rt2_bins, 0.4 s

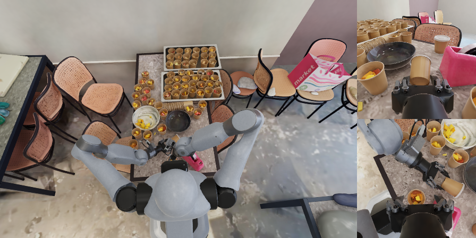R 276 24 158, 15 27 -95, 88 -47 0, 89. L 413 12 40, 48 -72 -50, -83 -56 0, 60. Camera -85 -9 1356, 47 -3 -88, -7 -100 -1

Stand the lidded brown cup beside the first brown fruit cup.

0 129 128 132 128 128 128 0 126 134 126 128 128 137 104
